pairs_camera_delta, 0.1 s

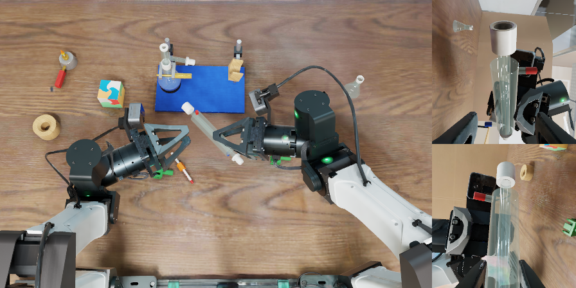R 9 -13 742, -96 -7 29, 27 19 94, 24. L -62 -14 745, 90 -40 17, -1 -40 -92, 44. Camera 906, 1 -32 -95

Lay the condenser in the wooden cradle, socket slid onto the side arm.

R: position x=+0 y=-1 z=-4 rotation rx=+0.7 ry=-0.6 rz=-0.2 grip=-24 | L: position x=+2 y=-6 z=-1 rotation rx=+0.2 ry=+0.0 rz=-0.7
